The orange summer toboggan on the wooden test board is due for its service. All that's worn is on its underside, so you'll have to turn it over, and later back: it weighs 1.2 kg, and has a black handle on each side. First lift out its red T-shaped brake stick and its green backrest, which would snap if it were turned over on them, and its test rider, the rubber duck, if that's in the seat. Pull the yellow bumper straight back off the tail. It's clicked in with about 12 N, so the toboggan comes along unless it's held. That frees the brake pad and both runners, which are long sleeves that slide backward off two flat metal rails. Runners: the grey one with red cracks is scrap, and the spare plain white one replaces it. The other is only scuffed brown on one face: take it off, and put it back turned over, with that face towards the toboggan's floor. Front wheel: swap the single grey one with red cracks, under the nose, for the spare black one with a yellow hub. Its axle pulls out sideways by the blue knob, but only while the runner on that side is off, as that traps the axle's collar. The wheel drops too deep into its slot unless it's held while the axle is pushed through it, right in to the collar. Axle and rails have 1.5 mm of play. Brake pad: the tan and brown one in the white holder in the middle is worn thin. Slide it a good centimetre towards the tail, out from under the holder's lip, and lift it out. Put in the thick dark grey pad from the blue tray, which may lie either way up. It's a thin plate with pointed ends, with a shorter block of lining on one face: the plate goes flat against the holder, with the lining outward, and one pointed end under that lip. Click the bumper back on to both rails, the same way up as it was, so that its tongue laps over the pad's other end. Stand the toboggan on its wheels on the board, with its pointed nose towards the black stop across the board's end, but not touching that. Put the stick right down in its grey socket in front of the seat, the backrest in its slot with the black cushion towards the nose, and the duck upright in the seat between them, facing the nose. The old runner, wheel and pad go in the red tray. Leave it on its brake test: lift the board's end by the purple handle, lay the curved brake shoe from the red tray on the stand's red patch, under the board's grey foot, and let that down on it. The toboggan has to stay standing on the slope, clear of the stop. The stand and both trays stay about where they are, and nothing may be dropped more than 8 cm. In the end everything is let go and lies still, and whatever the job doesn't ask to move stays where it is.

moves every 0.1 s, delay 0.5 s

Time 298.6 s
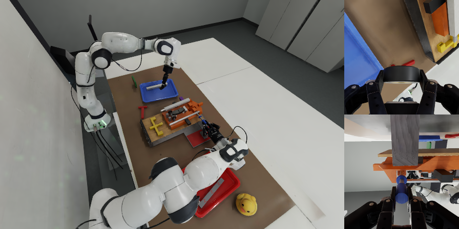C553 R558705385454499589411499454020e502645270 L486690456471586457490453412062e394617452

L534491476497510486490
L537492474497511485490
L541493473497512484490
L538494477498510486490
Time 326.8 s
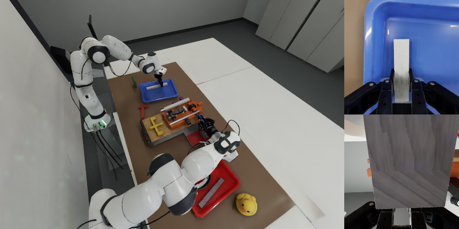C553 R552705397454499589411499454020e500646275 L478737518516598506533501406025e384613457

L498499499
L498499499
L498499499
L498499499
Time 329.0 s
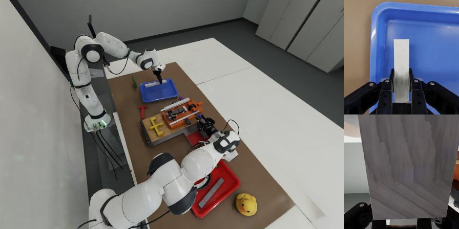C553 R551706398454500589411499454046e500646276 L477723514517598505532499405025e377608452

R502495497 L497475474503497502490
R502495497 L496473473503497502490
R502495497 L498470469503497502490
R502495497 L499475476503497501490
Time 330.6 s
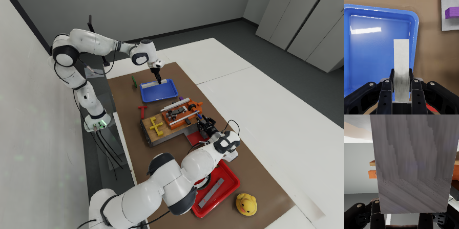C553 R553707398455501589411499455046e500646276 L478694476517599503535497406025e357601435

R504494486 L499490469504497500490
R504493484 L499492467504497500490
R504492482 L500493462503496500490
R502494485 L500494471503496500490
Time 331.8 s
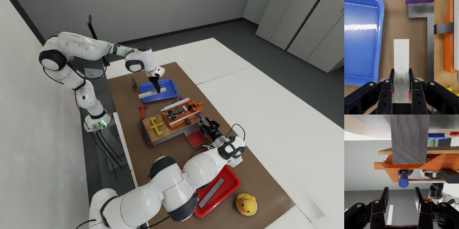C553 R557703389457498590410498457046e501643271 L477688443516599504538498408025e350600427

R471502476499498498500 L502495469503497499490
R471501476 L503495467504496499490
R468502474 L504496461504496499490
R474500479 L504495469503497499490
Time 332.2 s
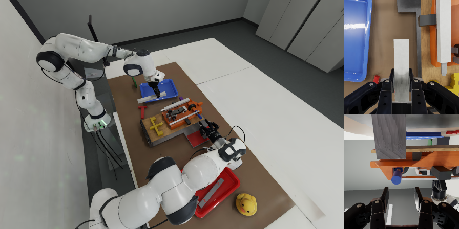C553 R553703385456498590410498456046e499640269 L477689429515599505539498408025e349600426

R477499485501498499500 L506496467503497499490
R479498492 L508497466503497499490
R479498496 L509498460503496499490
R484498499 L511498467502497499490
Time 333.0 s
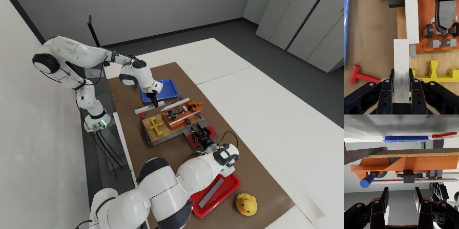C553 R539706376454499589411498454046e494630265 L474690408515599507541500409025e348601423

R496496511 L518505460
R500497508 L519506458500497499490
R502497506 L519507453500497499490
R502498505 L519505460499497498490
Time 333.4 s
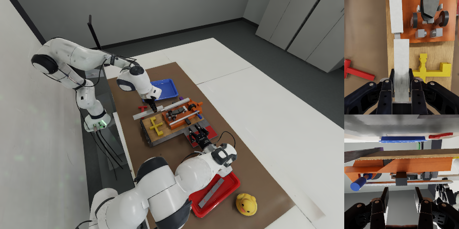C553 R536706376453499588412497453046e493629265 L472692399515598508542501409025e349601422

R501498504 L518506458499497499490
R501498504 L519505460499497498490
R501498504 L519505460499497498490
R501498504 L518503466
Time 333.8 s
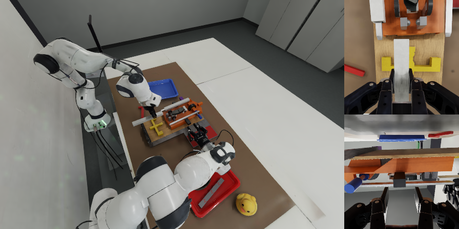C553 R534705378452498588412498452046e493629266 L472695388515598509543502410025e353601422

R501498504 L520504471
R501499503 L522504476
L523504478
L522503480
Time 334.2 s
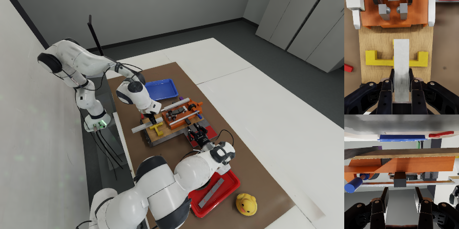C553 R535705378452498588412498452046e492629266 L472697378515598510544502410025e359601423

L523502484
L524501489
L525501493499498498490
L525501494499497498490
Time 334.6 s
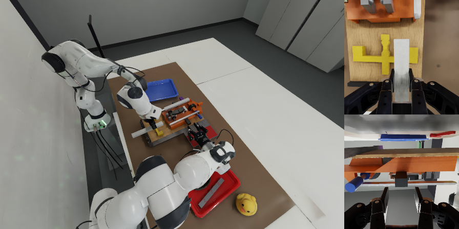C553 R535705379453498588412499453046e492628266 L473700371515598510544502410025e363602423

L525502496500497498490
L523501496500497498490
L521500496499498498490
L519498495499498498490
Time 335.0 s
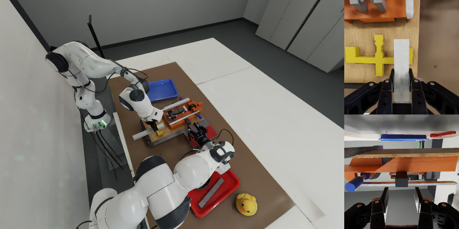C553 R535705379453499588412499453046e492628266 L475701369514599509544502410025e368603424

L518497496499498498490
L518497496500498498490
L518497496500498498490
L518497496500498498490
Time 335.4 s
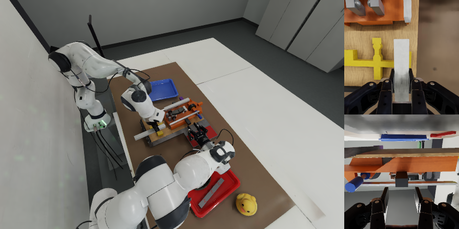C553 R535705379453498588412499453046e492628266 L477702369514599510544502410025e370604425

L517497496500498498490
L517497496500498498490
L515498495
L512499496
L511498496
L510498496
L510497497
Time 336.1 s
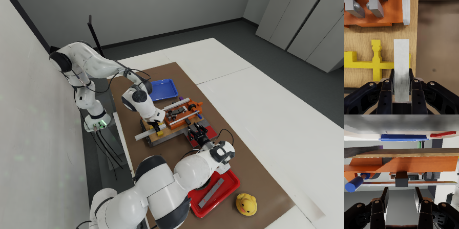C553 R535705379453498588412499453046e492628266 L478702369515598510545502410025e371604425

L510498497
L510498497
L510498497
L510498497
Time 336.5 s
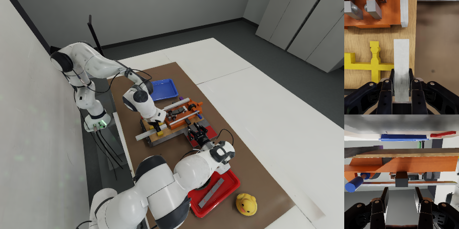C553 R535705379453498588412499453046e492628266 L479703368515598509545502410025e372604425

L510498497
L509498496
L506499497
L503500498
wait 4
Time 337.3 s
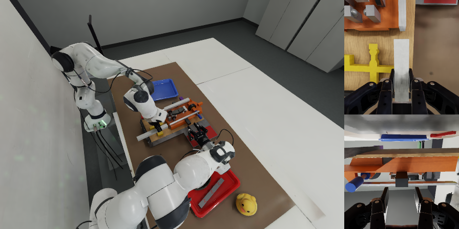C553 R535705379453499588412499453046e492628266 L481702368516598510546501411025e374605425

hold
hold
hold
hold
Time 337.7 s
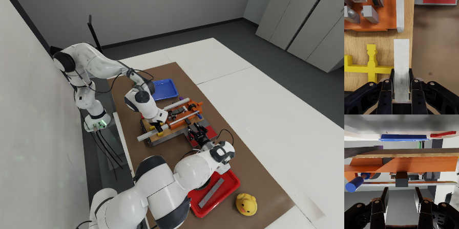C553 R535705379453499588412499453046e492628266 L481702368516598509546501411025e375605425

R497502504
R494504509
R492506514
R490508519
R489509521
R490508521
R492506519
R496504514
R497503512
R498503512
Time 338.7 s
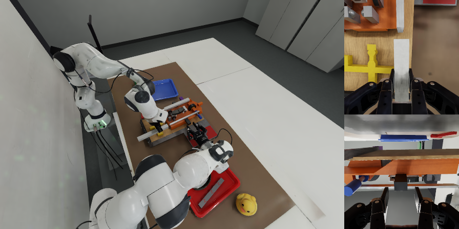C553 R533706382453499589411499453046e492629267 L481702368516598510546501411025e375605425

R497503514
R496503515
R497503513
R499502511
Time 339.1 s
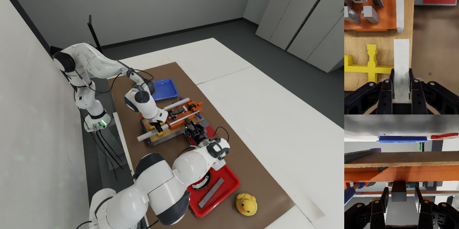C553 R530707385453499588412499453046e492629269 L481702368516598510546501411025e375605425

R501501508
R502501507
R502501507
R502501507
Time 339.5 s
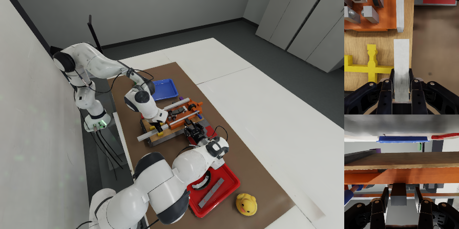C553 R529708387453499589412499453046e492629270 L481702368516598510546501411025e375605425

R503501506
R503501505
R503500505500500500460
R504500504500500500460
R504499504500499500460
R502499503500499500470
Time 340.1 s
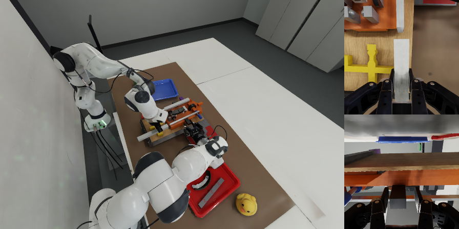C553 R529708388453499589412499453046e492630270 L481702368516598510546501411025e375605425

R500499503501498500475
R500499503501499500475
R501499503501499500475
R501499503
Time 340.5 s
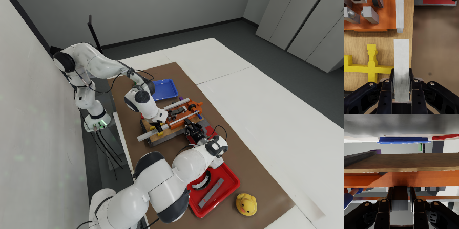C553 R529708388454499589411499454025e492630270 L481702368516598510546501411025e375605425

R500499503
R500499503
R501499503
R501499503
R500499503
R500499503
R500499503
R501499503
R500499503
R501499503
R501499503
R501499503
R501499503
R501499503
R501499503
R501499503
R500499502
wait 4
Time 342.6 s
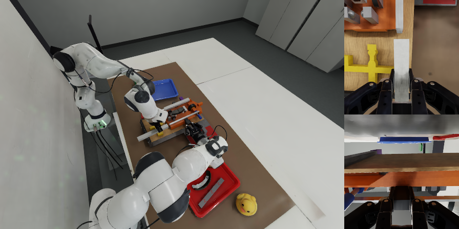C553 R529708389454499589411499454025e492630270 L481702368516598510546501411025e375605425

hold
L501499501499500501490
L502499503
L502499503
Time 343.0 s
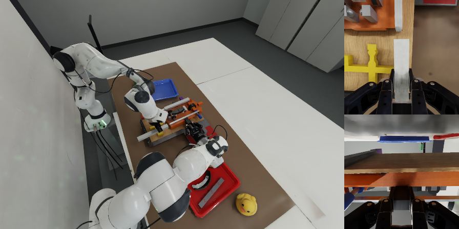C553 R530708389454498589411499454025e492631271 L481702368516598510546502411025e375605425

L501499502
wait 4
L503499501
L505499503
L507499503
L509499503
L510499502
L511499501
L512500501
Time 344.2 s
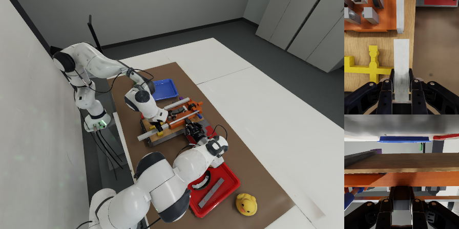C553 R530708389454498589411499454025e492631271 L482702369516598510546502411025e375605425

L513501500
L514501501
L516501502
L519501503
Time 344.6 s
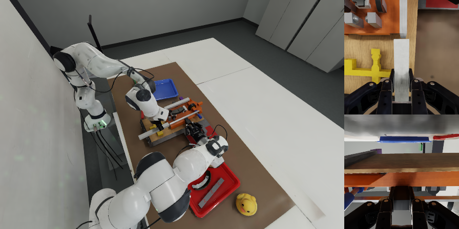C553 R530708389454498589411499454025e493631271 L483702371516598510546502411025e375605426

L521501504
L521501504
L521501504
L520501504
L519501504
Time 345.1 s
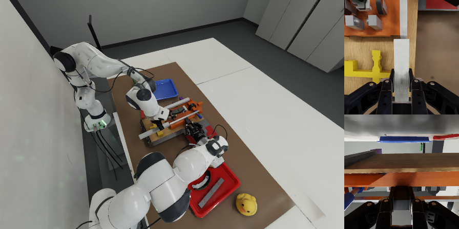C553 R530708389454498589411499454025e493631271 L483701371516598510546502411025e375605426

L517501503
L515501503
L513501502
L509501501
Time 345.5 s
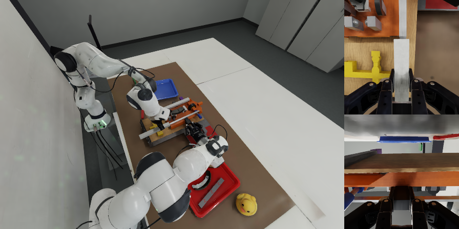C553 R530708389454498589411499454025e493631271 L484702371515598510546502411025e376605426

L505501498
L502502497
L501501496
L500501496
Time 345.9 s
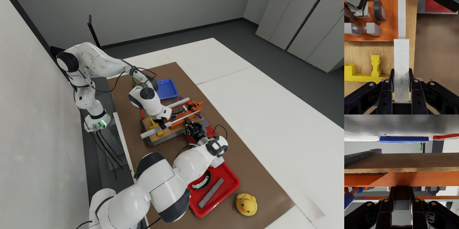C553 R530708389453498589411499453025e492631271 L487701372515598509546501411025e378606427

L500501496
L500501496
L500502496
L500502496
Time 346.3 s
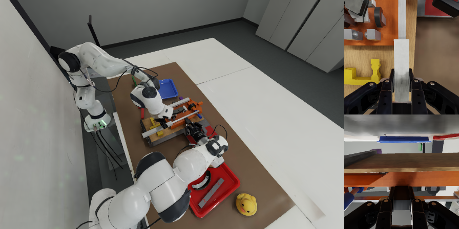C553 R530708389453499588412499453025e492631270 L489701373515599509547501412025e379607427

L500501496
L500501496
L504501499
L508501502501501499490
L512501504
L515501506
L518501507
L519501508
L520501508
L520501508
L520501508
L519501508
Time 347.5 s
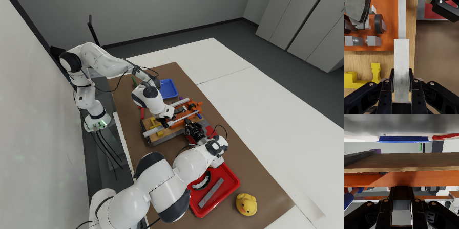C553 R529708389453499588412499453025e492630270 L491701374516598509546501411025e380607427

L519501508
L519501508
L519501508
L519501508
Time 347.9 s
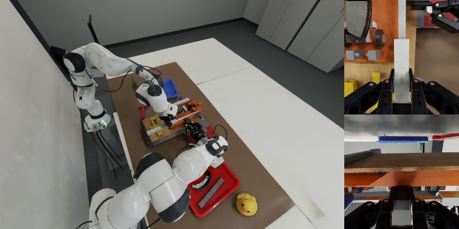C553 R529708389453499588412499453025e492630270 L496701377516598509546501411025e384609428

L519501508
R502501501 L519501508
R502501501 L519501508
R502501501 L519502508
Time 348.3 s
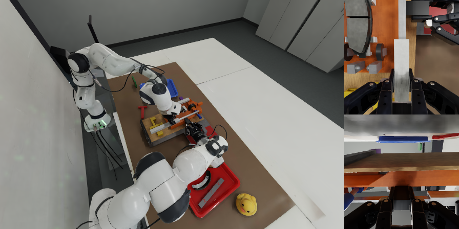C553 R529708389453499588412499453025e492630270 L501701380516598509546501411025e387610429

R502501501 L519502508
R502501501 L519502508
R502501501 L519502507
R502501501 L519502508
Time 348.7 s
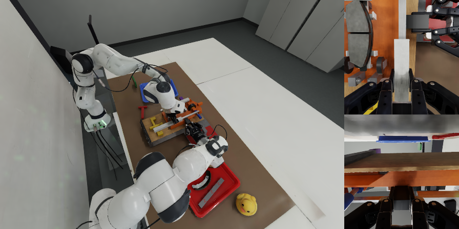C553 R529708389453498588412499453025e492630270 L507701383516598509546500411025e391613431

R502501501 L519502508
R502501501 L519502508
R502501501 L519502508
R502501501 L519502508
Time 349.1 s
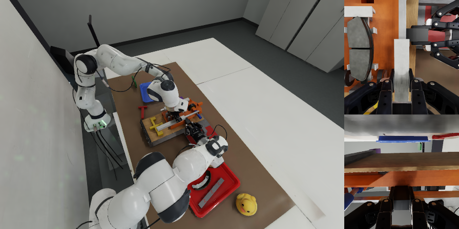C553 R529708389453498588412499453025e492630270 L512701385516598509546500411025e395615431

R502501501 L519502508
R502501501 L519502508
R502501501 L519502508
R502501501 L520502509
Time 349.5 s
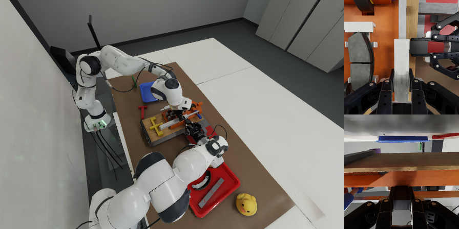C553 R529708389453498588412499453025e492630270 L517701388516598508546500411025e398617432

R502501501 L520502509
R502501501 L520502509
R502501501 L520502509
R502501501 L520502509
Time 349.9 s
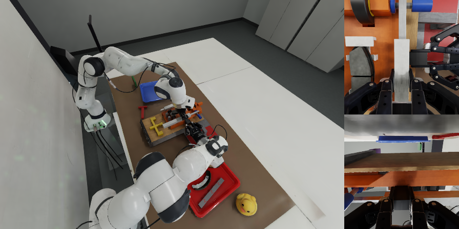C553 R529708389453498588412499453025e492630270 L522701390516598508546500411025e402620432

R502501501 L520502510
R502501501 L520502510
R502500501 L515502507
R502500501 L515502507
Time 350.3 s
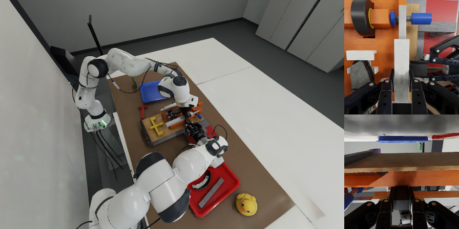C553 R529708389453498588412499453025e492630270 L527701393516598508546500411025e405624432

R502500501 L513502506
L513502506
L510502505
L510502505
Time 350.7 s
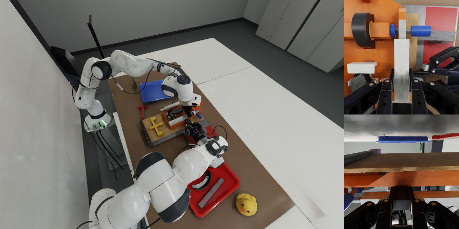C553 R529708389453499588412499453025e492630270 L531701395516598508546500411025e408627432

L510502505
L511502505
L511502505
L509502504
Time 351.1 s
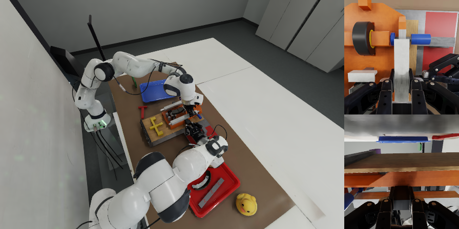C553 R529708389453499588412499453025e492630270 L535702397516598508546500411025e411630432

L506502503
L504502502
L503502501
L503502501
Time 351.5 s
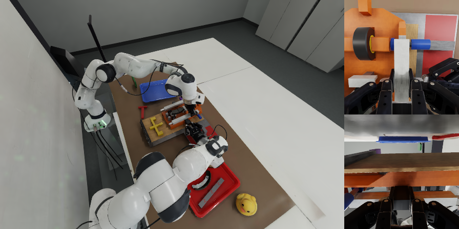C553 R529708389453499588412499453025e492630270 L537702398516598508546500411025e412632432

L503502501
L503502501
L502502501
L502502501
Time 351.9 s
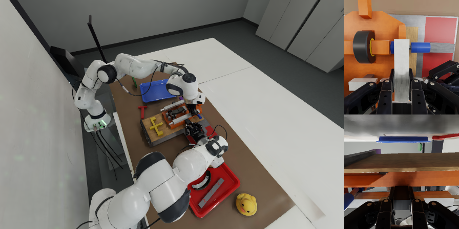C553 R529708389453499588412499453025e492631270 L538702398516598508546500411025e413633431

L502502501
L501501501
L501501501
hold
hold
